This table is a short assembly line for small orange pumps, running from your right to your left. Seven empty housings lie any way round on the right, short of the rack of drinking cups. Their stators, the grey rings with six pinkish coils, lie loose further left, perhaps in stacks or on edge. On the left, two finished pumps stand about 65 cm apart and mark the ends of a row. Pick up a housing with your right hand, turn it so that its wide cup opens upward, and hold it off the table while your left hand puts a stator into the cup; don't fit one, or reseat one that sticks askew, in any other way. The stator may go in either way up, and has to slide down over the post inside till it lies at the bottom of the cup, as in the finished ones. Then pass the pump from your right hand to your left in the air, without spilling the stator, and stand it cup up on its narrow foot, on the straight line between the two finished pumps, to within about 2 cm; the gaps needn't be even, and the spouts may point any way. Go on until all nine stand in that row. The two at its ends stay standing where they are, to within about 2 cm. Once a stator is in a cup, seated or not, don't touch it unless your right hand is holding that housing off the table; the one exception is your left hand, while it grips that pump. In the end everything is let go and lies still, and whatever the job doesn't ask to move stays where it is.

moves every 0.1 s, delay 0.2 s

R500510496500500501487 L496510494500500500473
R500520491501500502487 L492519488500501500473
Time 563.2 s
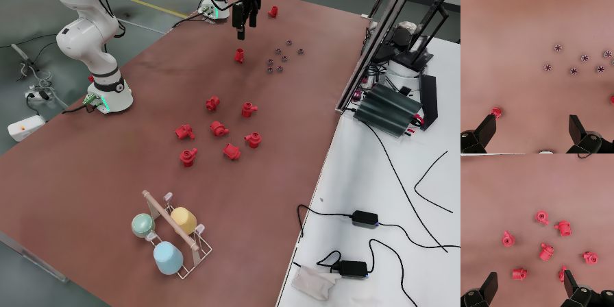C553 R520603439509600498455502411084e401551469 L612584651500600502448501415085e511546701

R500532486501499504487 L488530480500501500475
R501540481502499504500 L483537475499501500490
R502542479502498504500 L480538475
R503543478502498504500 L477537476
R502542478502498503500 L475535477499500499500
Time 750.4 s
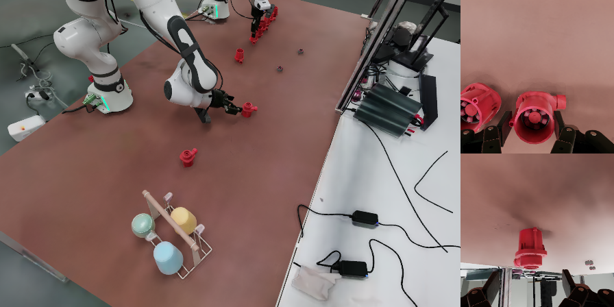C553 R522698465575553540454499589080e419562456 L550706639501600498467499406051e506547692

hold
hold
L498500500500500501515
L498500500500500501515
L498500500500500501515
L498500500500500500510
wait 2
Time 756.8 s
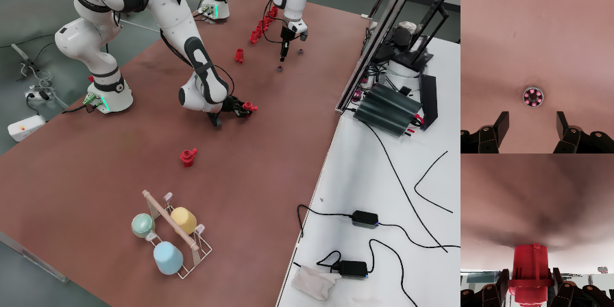C553 R535709471579549536458501591059e432574454 L584698565499600500484500401058e527578655

hold
hold
hold
hold
hold
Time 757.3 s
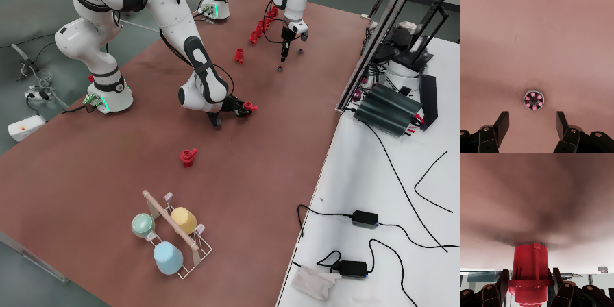C553 R535709471579549536458501591059e432573454 L585699565500600500485500401058e527578655

hold
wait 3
R501490500 L500510501
R501479500 L500521501
R501469501497497496490 L500532501
R500463502494494491490 L499539501
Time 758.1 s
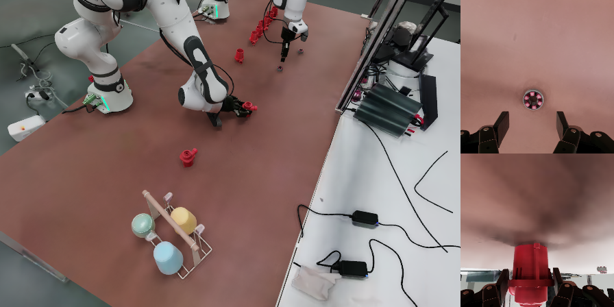C553 R535708471579549536457502590059e431573454 L585699565500600500484500401058e527579655

R499462505490490487490 L499537501
R498466506488488483490 L500532500
R499471508486487481490 L500524499
R501475510485487480490 L501517498
R503478513485487480490 L501509498
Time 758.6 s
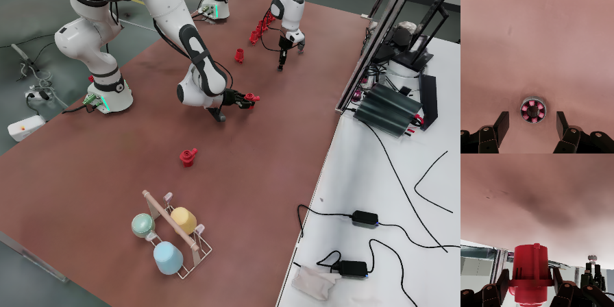C553 R536696473581541541449516585059e427568456 L584711566500600500484500401058e528584652

R505479515485488480490 L502504497
R507481517484488479490 L502501497
R508482519484489479490 L502501497
R509485520484489479490 L502501497
R509488522484490479490 L502501497
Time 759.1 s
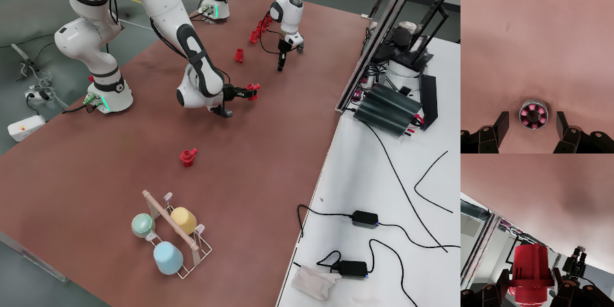C553 R537687479583527549444544571059e425567455 L584715566500600501484501401058e529585651

R510491523485490478490 L502501497
R512495524485491478490 L501501498
R513498524485491478490 L501502498
R515500524485492477490 L500501499
R518500523485492477490
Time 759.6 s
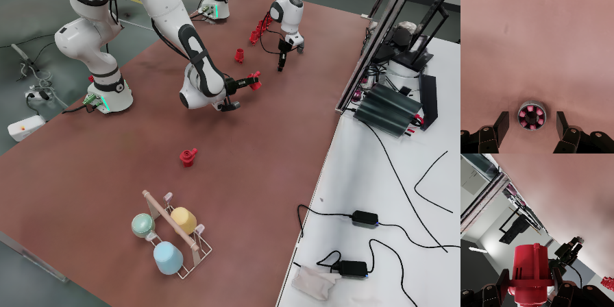C553 R538679487582513556452570553059e426568456 L584714565500600500484500401058e529586651

R520500523485492476490
R520500523485493476490
R521500523485493476490
R520500523486494475490 L499499501
R520500523486494475490 L499499502
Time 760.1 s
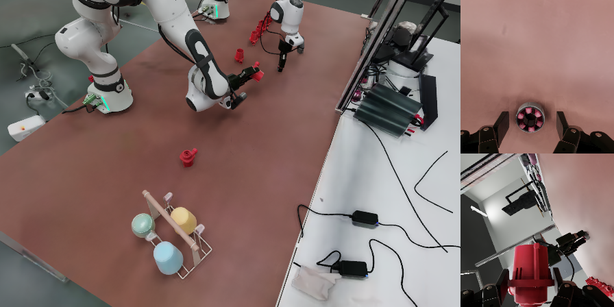C553 R540674496577499563472589536059e430571456 L585715565500600500484500401058e529586651

R520500523486495475490 L499499502
R520501523487495475490
R520501524487496474490
R520501524487496474490
R520501524488497473490
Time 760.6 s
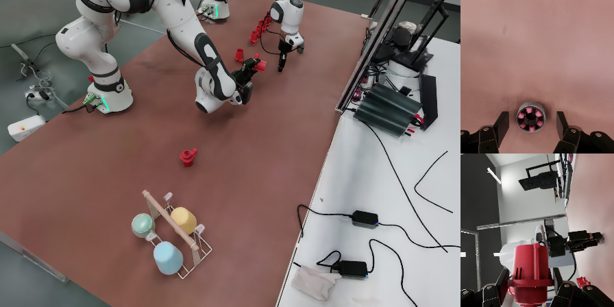C553 R543669505570486570499598520059e435576456 L585715565500600500484500401058e529586651

R520501524488497473490
R520501524489498472490
R520502524489498472490
R520502524490498472490
R520502525490498472490
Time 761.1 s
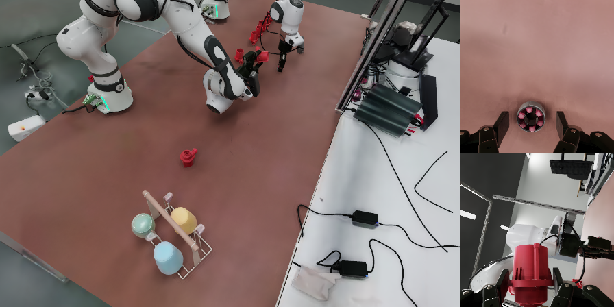C553 R546664514560475576531595507059e440582457 L584715565500600500484500401058e529586651

R520502525491499472490
R520502525491499471490
R520502526492500471490
R520502526492500471490
R519502526493500471490
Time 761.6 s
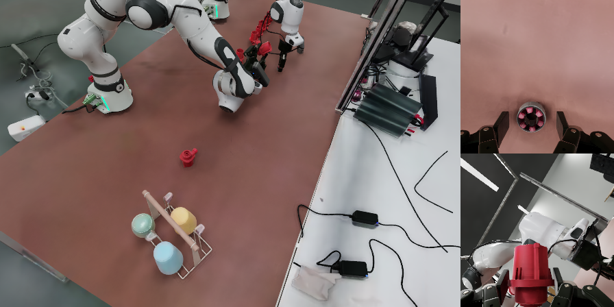C553 R549659523547464581561579499059e445588459 L585715565500600500485500401058e529586651

R519502526494500470490
R519502526495501470490
R519502526495501470490
R519503527496501470490 L499500500500501501460
R518503527497501470490 L499500500500501501460
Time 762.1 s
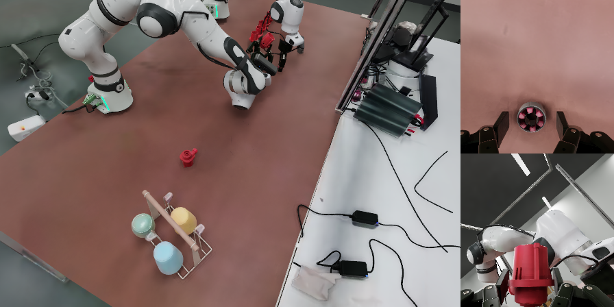C553 R552654532532456584585553495059e450596462 L585715565500600500485500401058e529586651

R516506520498501478490 L499500500500501500460
R515507518499501479490 L499500499499501500460
R514508516499502481490 L499501499499501500465
R513507515499502481490 L499501499499501500465
R512508514499502485490 L499501499499501500465
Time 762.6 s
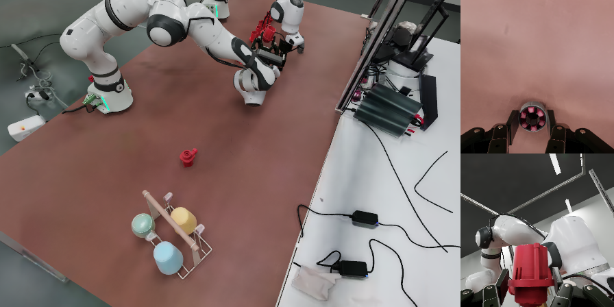C553 R555651539519451585596526494059e454605466 L585715565500600501485501401035e529586651

R511509513499501487490
R510509513499501487490
R510509513500501487490
R510508513500502487490
R510509513500502487490
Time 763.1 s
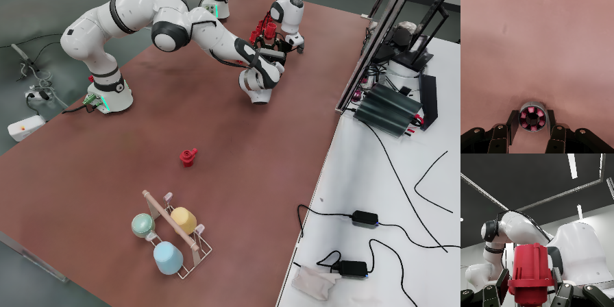C553 R556649543511449585599511493059e455610468 L584715565500600500484500401035e529586651

R509510511500502490490
R508511509500501493490
R507512507500501495490
R506512505500501496490
R506511505500501496490
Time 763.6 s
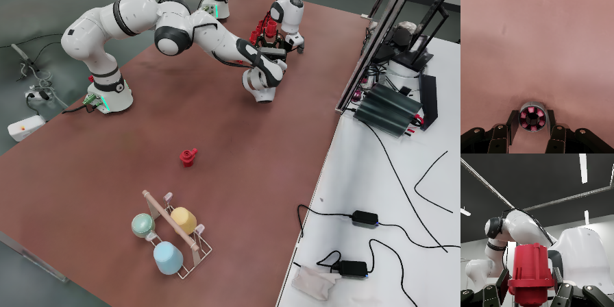C553 R557648545507448585600502493059e456615469 L585715565500600500484500401035e529586651

R506511505500501497490
R505510505500501497490
R505506503
R504501501
R504496499
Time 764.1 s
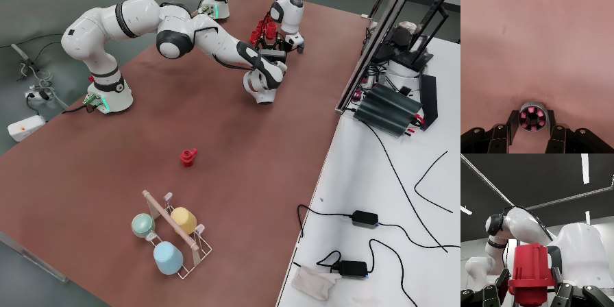C553 R558652546506447585600500493059e457618470 L585715565500600500484500401035e529586651

R502494498
R501495499
R500497499
hold
hold
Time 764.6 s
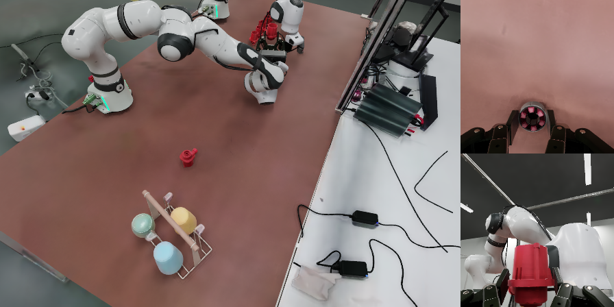C553 R559652546505447585600497492059e457621471 L585715565500600500484500401035e529586651

hold
hold
hold
hold
hold
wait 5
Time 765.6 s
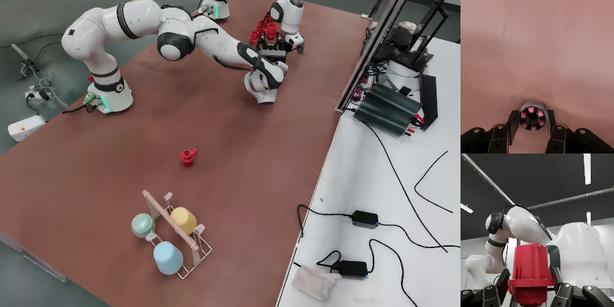C553 R559652547505447585600498493059e457620471 L585715565500600500484500401035e529586651

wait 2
L499489501
L500477501
L499459500
L499441497500499500490
L497426495500498500490
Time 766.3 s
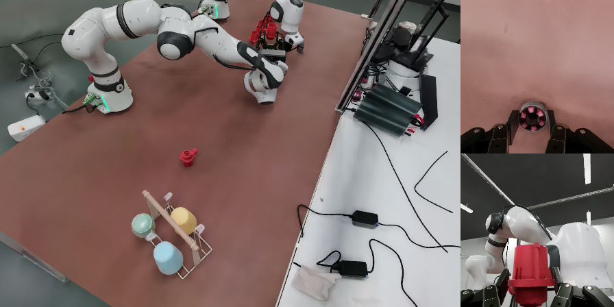C553 R558651547505448585600498493059e457620471 L584714566500600500484500401035e529584652

L494418493
L491416492500497500490
L490418490500496500490
L489420488500495499490
L491421486500494499490
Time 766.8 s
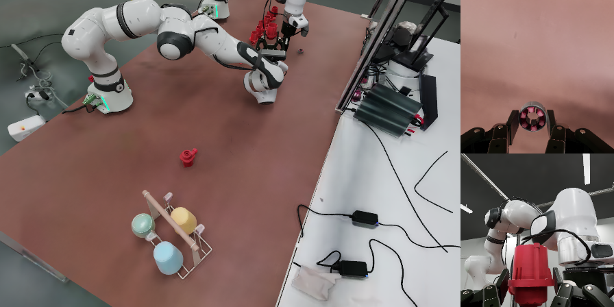C553 R559651546505447585600498492059e457620471 L582689564499600500483500401035e525574657

L492421484500494499490
L493421483500494498490
L494421482499495498490
L495421482499495498490
L491423480500494498490
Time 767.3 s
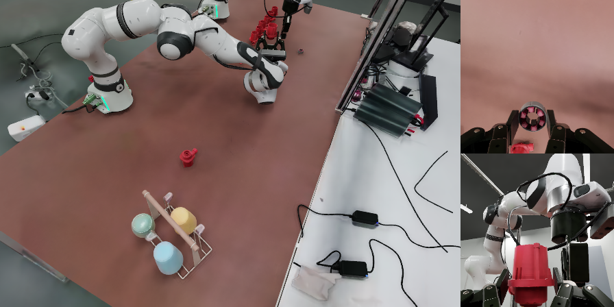C553 R559651546505447585600498492059e457620471 L577662562498600501486500401035e520566663

L488425477500494498490
L481440470500494498490
L478456466500495498490
L480472467500495497490
L484487468500495497490
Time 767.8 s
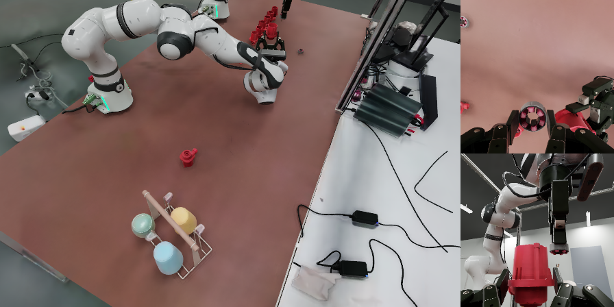C553 R559651546505447585600498492059e457620471 L569636557497600500488500401035e516564664

L489496470500495497490
L494499473500495497490
L497499476500495497490
L501497480500495497490
L503495482500495497490
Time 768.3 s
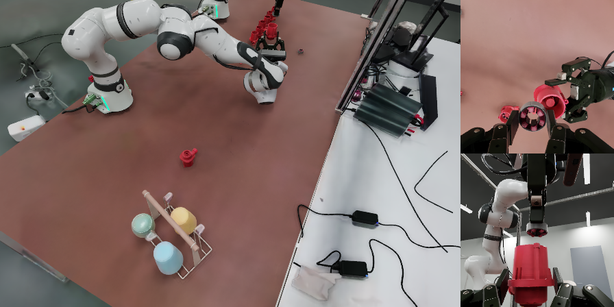C553 R559651546506447585600498492059e457620471 L560632550497600500488499401035e514566660

L503495484501495497490
L502495484500495497490
L502496483500496496490
L501496483500496496490
L502496484500496496490
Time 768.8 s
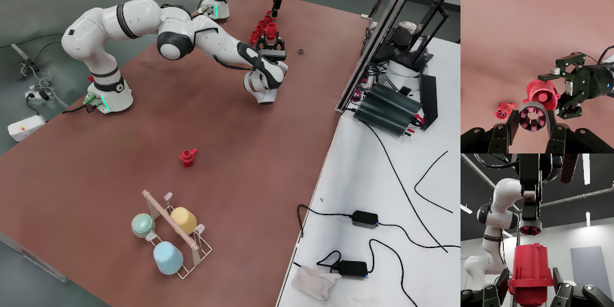C553 R559651546506447585600498492059e457620471 L557633547496600500489500401035e514568658

L505496486500496496490
L508496488500495496490
L510496489500495496490
L510495490500495496490
L510495490500496496490
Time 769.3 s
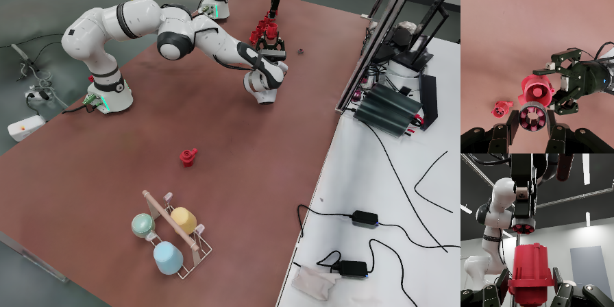C553 R559651546506447585600498492059e457620471 L555633545496600500489499401035e514569657

L510494490500497496490
L509491489499498497490
L506487490498499497490
L505485492497500498490
L503486496
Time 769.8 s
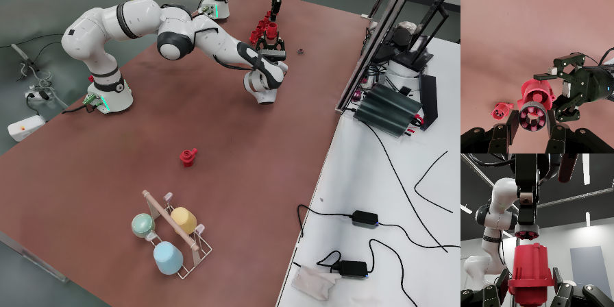C553 R559651546506447585600498492059e457620471 L556635544498600502493502400035e515572655

L501491500
L500497502
L499501503
L499501503
L499501503
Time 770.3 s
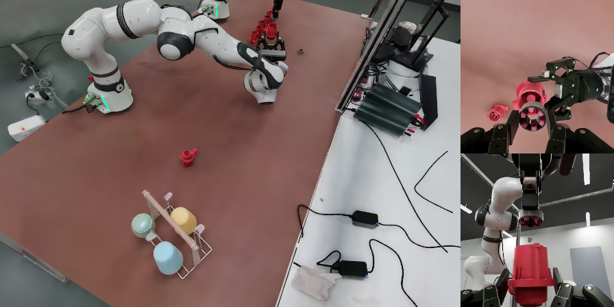C553 R559651546506447585600498492059e457620471 L558631542500600500493500400035e515573654

L499501503
L499501503
L499501503
L499501503
L499500502
L500499502
L500498501
L500497501
L500498500
